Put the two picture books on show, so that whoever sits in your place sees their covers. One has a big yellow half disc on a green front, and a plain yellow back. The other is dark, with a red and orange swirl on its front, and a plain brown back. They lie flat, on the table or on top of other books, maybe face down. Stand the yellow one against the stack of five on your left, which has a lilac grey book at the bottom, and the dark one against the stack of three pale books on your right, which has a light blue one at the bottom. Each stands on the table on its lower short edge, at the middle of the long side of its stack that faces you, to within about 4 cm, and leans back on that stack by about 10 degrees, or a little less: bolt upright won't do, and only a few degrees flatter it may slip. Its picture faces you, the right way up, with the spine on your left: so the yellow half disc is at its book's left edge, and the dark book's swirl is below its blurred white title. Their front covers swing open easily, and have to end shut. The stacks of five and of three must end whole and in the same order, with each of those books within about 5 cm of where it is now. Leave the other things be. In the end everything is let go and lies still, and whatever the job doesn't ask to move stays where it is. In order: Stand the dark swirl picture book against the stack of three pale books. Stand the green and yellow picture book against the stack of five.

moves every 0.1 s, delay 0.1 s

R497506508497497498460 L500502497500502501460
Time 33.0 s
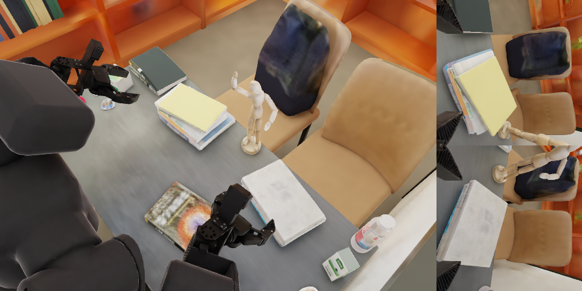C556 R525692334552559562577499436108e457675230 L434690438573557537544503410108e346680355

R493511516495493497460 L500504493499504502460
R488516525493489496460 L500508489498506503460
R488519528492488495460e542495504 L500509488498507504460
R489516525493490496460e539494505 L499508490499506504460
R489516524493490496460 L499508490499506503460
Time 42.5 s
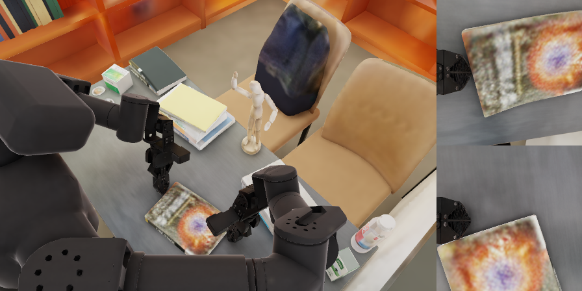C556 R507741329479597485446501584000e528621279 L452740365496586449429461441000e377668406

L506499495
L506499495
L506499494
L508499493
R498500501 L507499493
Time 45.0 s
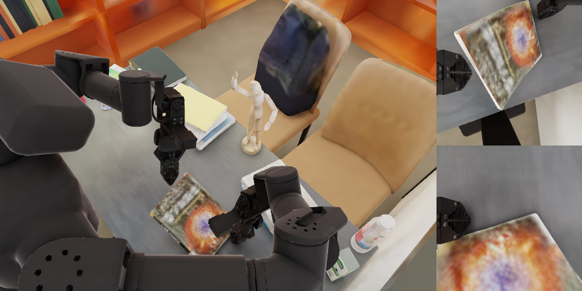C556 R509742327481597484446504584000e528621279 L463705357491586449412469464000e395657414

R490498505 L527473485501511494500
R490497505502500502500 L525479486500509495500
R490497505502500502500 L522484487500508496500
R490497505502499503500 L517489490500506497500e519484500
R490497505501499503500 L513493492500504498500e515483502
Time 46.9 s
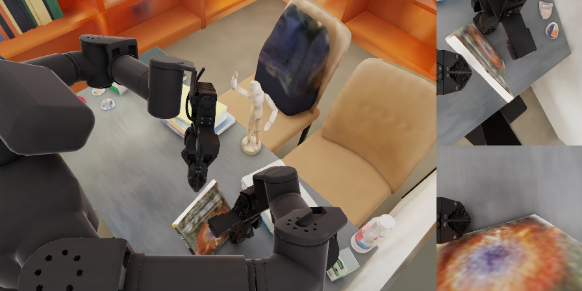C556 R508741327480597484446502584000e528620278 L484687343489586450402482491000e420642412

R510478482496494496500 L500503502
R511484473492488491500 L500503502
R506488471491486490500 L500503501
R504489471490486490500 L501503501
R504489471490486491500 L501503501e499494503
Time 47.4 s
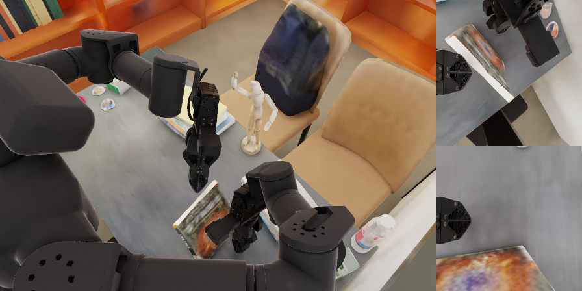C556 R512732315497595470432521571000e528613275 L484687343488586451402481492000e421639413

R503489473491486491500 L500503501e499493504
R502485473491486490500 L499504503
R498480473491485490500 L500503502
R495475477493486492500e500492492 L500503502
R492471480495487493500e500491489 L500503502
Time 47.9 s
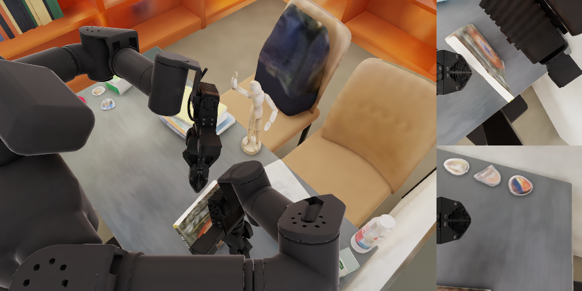C556 R513724302521588458423541549000e528609276 L484687343488586451402482492000e421637413

R493475486497490495500 L500503501
R492474491498492496500 L500503501
R490470493499493495500 L500503502
R487467494500492495500 L500503502
R491478496500495497500e497479503 L500503501
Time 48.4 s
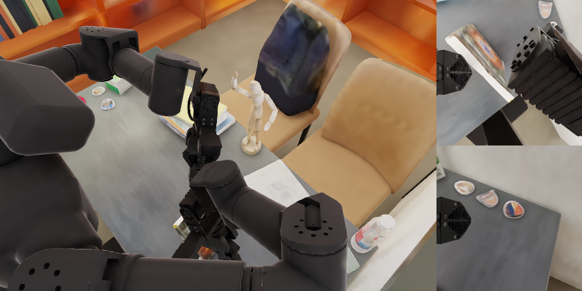C556 R508710296537583458421551533000e528603272 L484687343488586451402481492000e421637413

R490479502502497499500e496475505 L500503501
R489471506503497498500 L500503501e499495503
R485468508504497498500 L500503501e499495503
R490479507504498499500 L500503502
R490482512506500500500e492474505 L500503502
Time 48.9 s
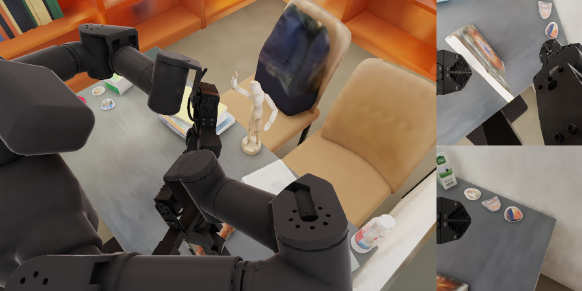C556 R501697298541584464420552531000e526593273 L485687343488586451402482491000e422636414

R486478517507502500500e490469507 L500503502
R487473521508500499500 L500503502
R490483515506500500500 L500503502
R490487519507502501500 L500503502
R485485525509504502500e493484503 L500503502
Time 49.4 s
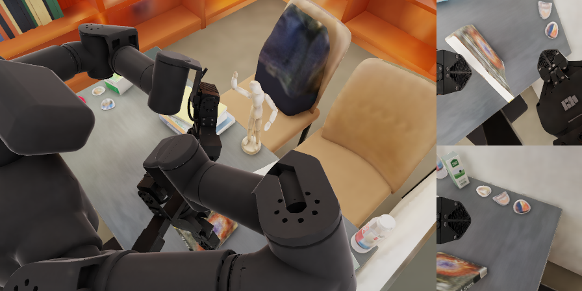C556 R494688305539588473420547538000e523584274 L485687343488586451402482492000e422636414

R485484528510504502500e492482503 L500503502
R492488519507502500500 L500503502
R493491516506503500500 L500503502
R491492515506503501500 L500503502
R492492515506502501500 L500503502
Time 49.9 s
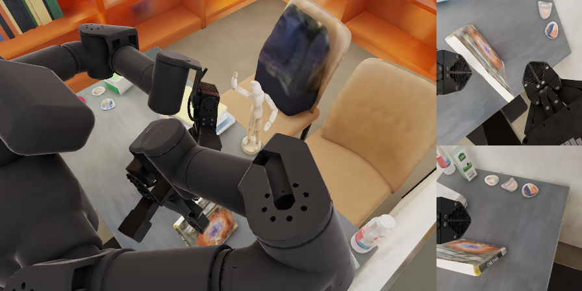C556 R488682316535592482422539550000e521579275 L485687343488586451402482492000e422636414

R494494512504502501500 L500503502
R495495509503501501500 L500503502
R496496508503501501500 L500503502
R497497506 L500503502
R498497505502501500500 L500503502
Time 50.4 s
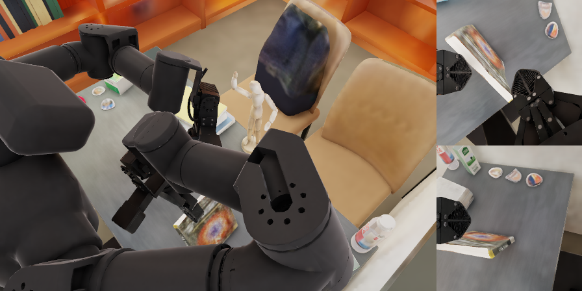C556 R485680322532594488423533554000e520578276 L485687343488586451402482492000e422636414

R498497505 L500503502
R498497504502501500500 L500503502
R498497505 L500503502
R498498503 L500503502
L500503502
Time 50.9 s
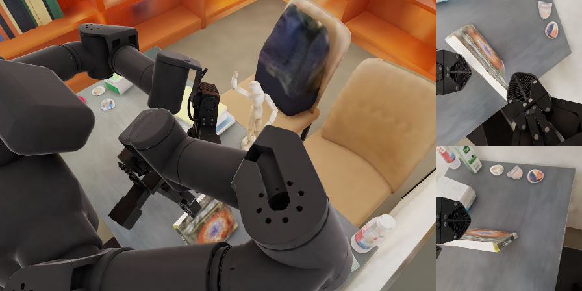C556 R484678324532594490424532556000e520577277 L485687343488586451402482492000e422636414

L500503502
L500503502
L500503502
L500503502
L500503502
L500503502
L500503502
R492504507501500500540 L500503502
R483507513501500500540 L500503502
R482512512500500501540 L500503502
R486515510499499501530 L500503502
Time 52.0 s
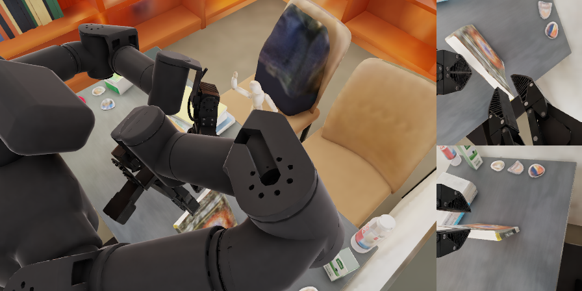C556 R480680328532594491424531557032e519577283 L485687343488586451402482492000e422636414

R496518504499499500518 L500503502
R503519499500500500510 L500503502
R503513496 L500503502
R503511496 L500503502
R504513498 L500503502
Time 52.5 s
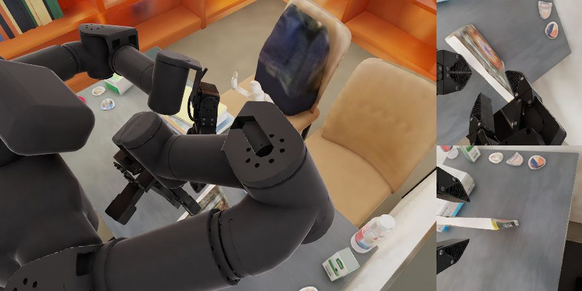C556 R478688329532594491424531557056e519580290 L485687343488586451402482492000e422636414

R504513497 L500503502
R503511497 L500503502
R502508498 L500503502
R502506498 L500503502
R502506498 L500503502
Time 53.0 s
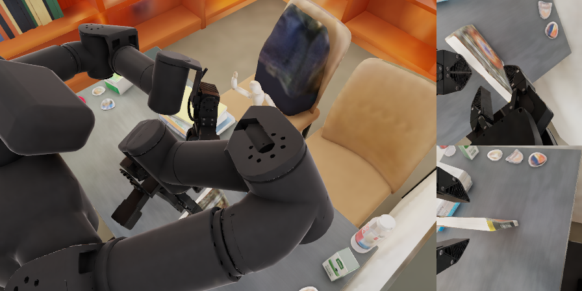C556 R480693329531594491424531557056e520583292 L485687343488586451402482492000e422636414

R502507498 L500503502
R502507499 L500503502
R501506499 L500503502
R501503499 L500503502
L500503502
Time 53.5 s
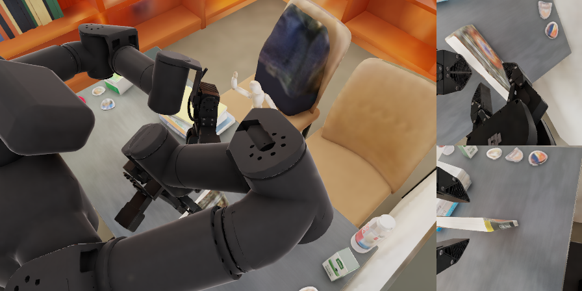C556 R481695328531594491424531557056e520584292 L485687343488586451402482492000e422636414

L500503502
L500503502
L500503502
L500503502
L500503502
L500503502
R500500500500500500460 L500503502
R500500500500500500460 L500503502
R500500500500500500460 L500503502
R500500500500500500472 L500503502
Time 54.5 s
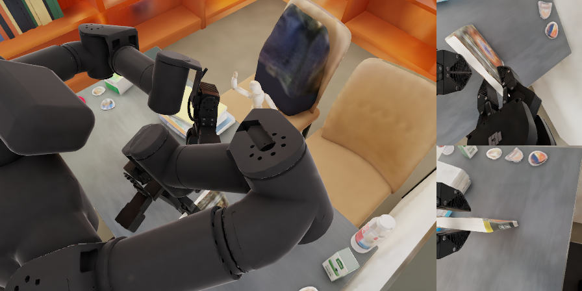C556 R481695328531594490424531557023e520584292 L485687343488586451402482492000e422636414

R500500500500500500484 L500503502
R499501500500500500486 L500503502
R499501500500500500486 L500503502
R499501500500500500486 L500503502
L500503502
L500503502
L500503502
L500503502
L500503502
L500503502
L500503502
L500503502
L501492508500499500540
L503481514500499500540
R500488501 L505474518500500499540
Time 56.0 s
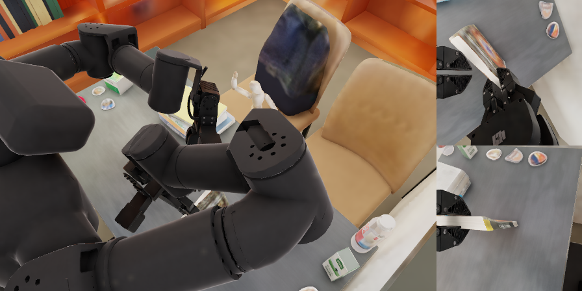C556 R481695328532594490424531557015e520583292 L485685344488586451402481491018e421635415

R500475501 L505474519501501498533
R508477505502508500487 L504487528503504497521
R514486508502515499487 L503499534505507495511
R512493505501512499487 L502504528505505496500e489486510
R513496506501512500490 L501505526505506496500e489485510
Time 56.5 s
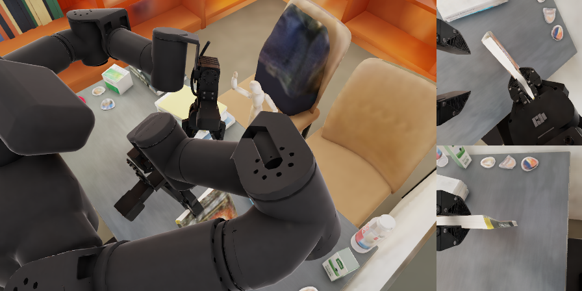C556 R484688329529595486433531567014e521581286 L486679358490589457401488498059e417628419

R516496506501517500490 L501505533506508494500
R512497505501511499490 L501504524504504497500
R510498503501511500490 L500505523503504497500
R514497504501516500490 L500507530505508495500
R511498504501511500490 L499505524504504497500e491490506
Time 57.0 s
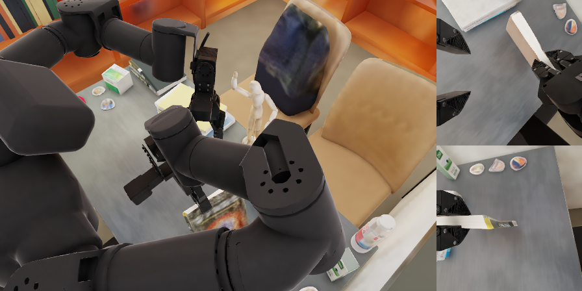C556 R490687331525595481449530581014e522582283 L487681370492593464401495509059e412624423

R510497504500511500490 L499505522504504497500e492489505
R512497505500516500490 L500506531506508495500
R510497506501511499490 L500505524504504497500
R508497505501511500490e503507496 L499505523504504497500
R511496505501516500490e504508495 L498508530506507496500
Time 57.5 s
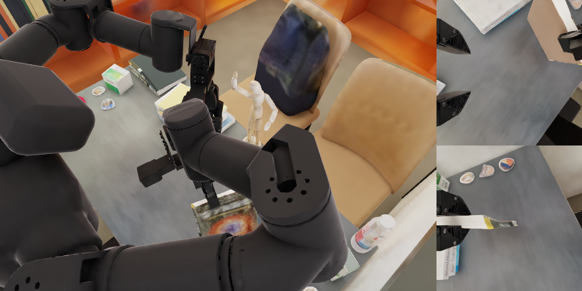C556 R495687333520595477468529590014e523584281 L487684382496596472402501519059e407622425

R508497504501512500490 L498506523504504498500
R507496504501511500490 L498506522504505497500
R509496505501516499490 L498508530506507495500
R508496505501511499490 L498506523504503497500
R506497505501511500490 L498506522504505497500
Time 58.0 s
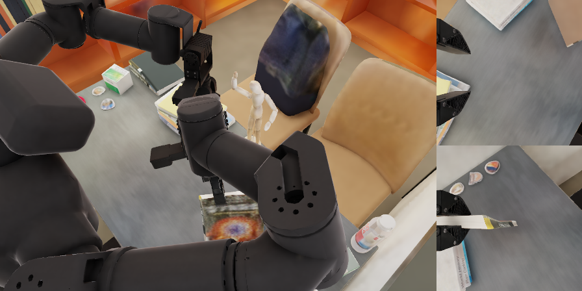C556 R500685334515595474492528596014e524586280 L486688395500598481405505529059e403621427

R509496506501516500490 L499508530506508496500e493495503
R507497506501511499490 L498506524504504498500e495494502
R507497506501511499490 L498506523504504498500
R508497506501516499490 L498509530506507496500
R507497506501510499490 L498506523504504497500
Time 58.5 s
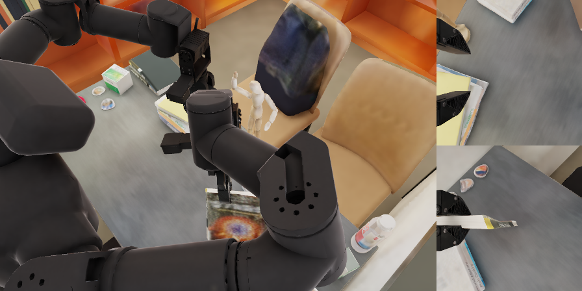C556 R505684337508596472519526595014e524588281 L485692409505599491410508542059e400620428

R506498507501510500490 L498506522504505498500
R508498508501516500490 L499508529507508496500
R506498507501511499490 L498506522505504498500
R506498507501510499490 L498506521504504498500
R509499508501516499490 L500508530506508496500
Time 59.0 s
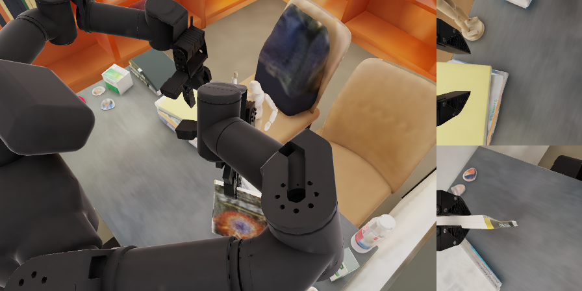C556 R508684339503596472538525589014e524590283 L485696420509600499415509552059e397620429

R513500511502519498490 L499510536507508497500
R512501512502518499490 L499509536508508497500
R513503513503518499490 L501509534508508496500e500504499
R515504513503518499490 L502508533507508497500e502504499
R508502508501510499490 L501505519503504499500
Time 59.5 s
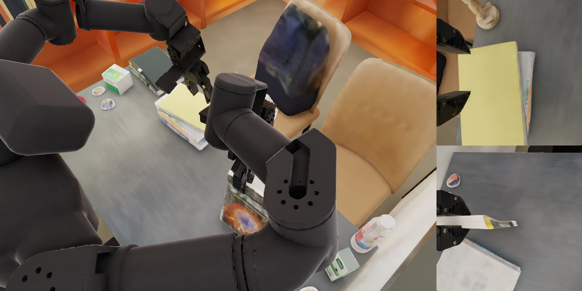C556 R515685344497597475565521573014e525594285 L485700437516598510424506565059e397620429

R507502508501509499490 L502504516503504498500
R509503510502512499490 L504505518505506497500
R510504510502512499490 L502505520505505499500
R503502506501506500490 L501503511502503500500
R503501505501504500490 L502501509502502499500
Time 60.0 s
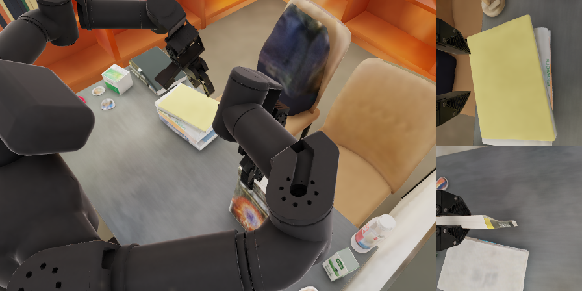C556 R521688347494597479578518560014e525598288 L486703447520597515431503572059e398620428

R504501506501506500490 L502502510503503499500
R505501506501506500490 L501502509502503499500
R502500505501504500490 L501501508502502499500
R502500505501503500490 L501500507502502499500
R502500505501503500490e498495505 L501501506
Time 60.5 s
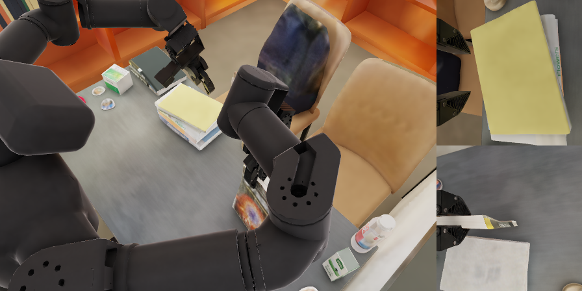C556 R523689349493598480583517553014e525600289 L487704451523596518434501575059e399620428

R502500504501503500490e498493505 L500501506501501500500
R504497504501503499490 L501501506502502500500
R504498504501503499490 L502500504
R500498503 L501500502
R498498502
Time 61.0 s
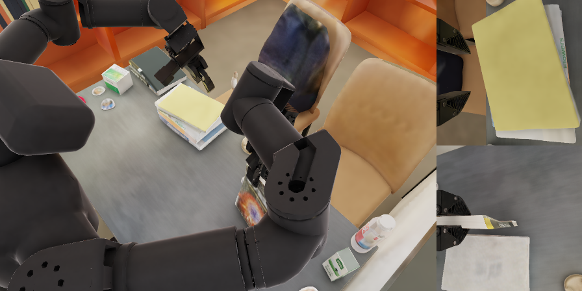C556 R525690350492598482586516549014e525599290 L487705454523595520435500576059e400620428

R498498502
R499498502
R499498502
R499499502
hold
hold
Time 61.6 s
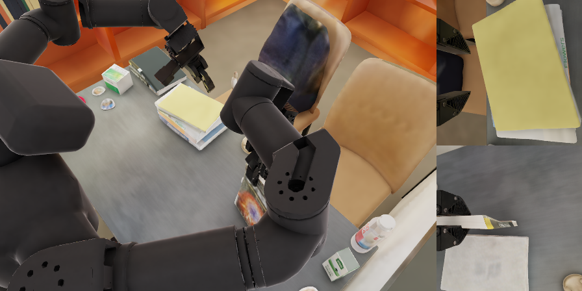C556 R524689351492598482586516549014e525599290 L487705454523595520436500577059e400620428

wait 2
L506505506
L511510512
L512516515
L511520515
L506526508
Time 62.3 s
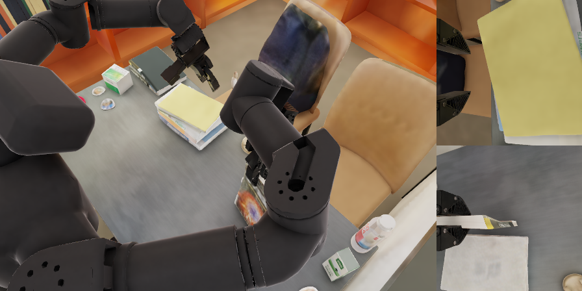C556 R524689351492598482586516549014e525599291 L492709459524595520436500577059e407621425

L500529503
L495522498
L493512494
L488505487
L483502482
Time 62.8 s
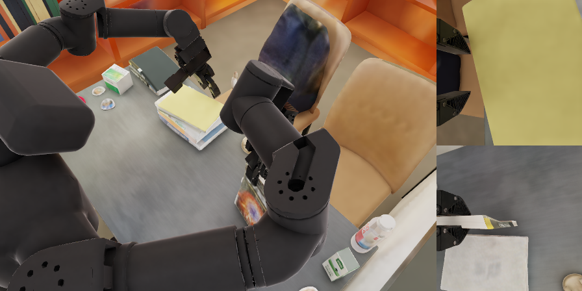C556 R524689351492598482586516549014e525599291 L491718458523595521436499576059e407625424

L480502478
L479504476
L479505475
L479504476
L485503483
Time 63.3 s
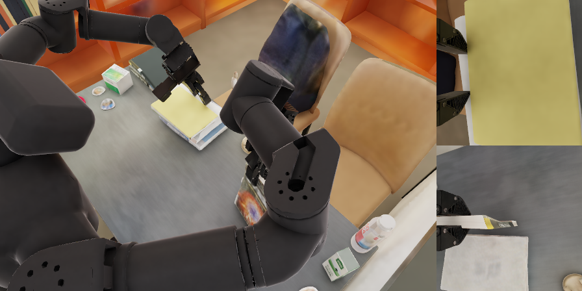C556 R524689351492598482586516549014e525599291 L483718449524595521435499576059e395626428

L491503490e489507500
L496495496e493504500
L497488498
L497474497
L496462496
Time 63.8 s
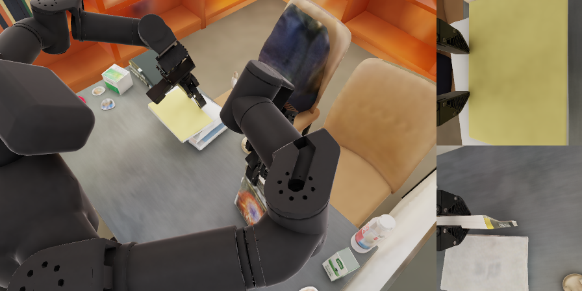C556 R524689351492598482586516549014e525599291 L479713445522595520436499577059e387627429

L495470488498497492500
L493484480497493485500
L486495474495492484500
L487496471495492484500
L488495473495492485500
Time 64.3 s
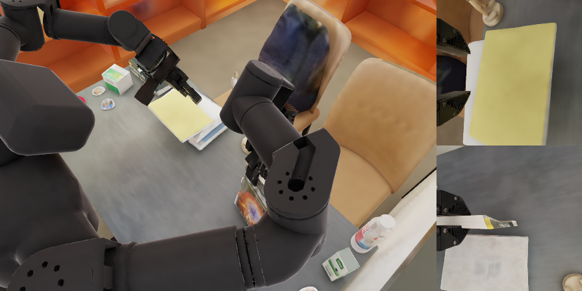C556 R524689351492598482586516549014e525599291 L477704437540590519430517570059e371626429

L488495471494492485500
L487495473495491485500
L486496473495492485500
L486498473494492486500
L486500475494491486500
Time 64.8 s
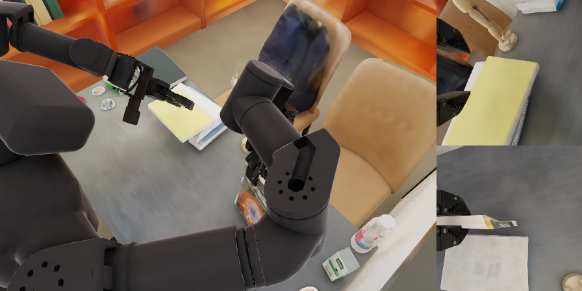C556 R524689351492598482586516549014e525599291 L472699424564574520430546554059e351627423

L486501476494491486500
L485503476494491486500
L485505478494491487500
L484508479493491487500
L485508483494491487500
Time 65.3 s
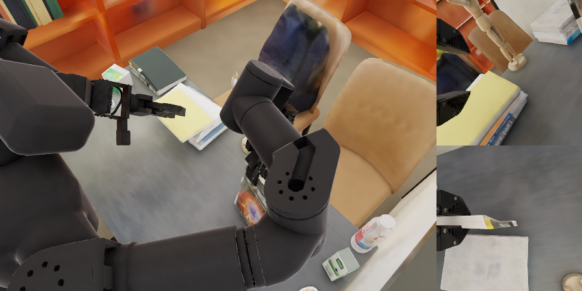C556 R524689351492598482586516549014e525599291 L468697415578556526438568540059e343629419

L486511483493491487500
L487512485493490487500
L486515488493489488500
L486516489493490488500e502533485
L486516491494490488500e501534482
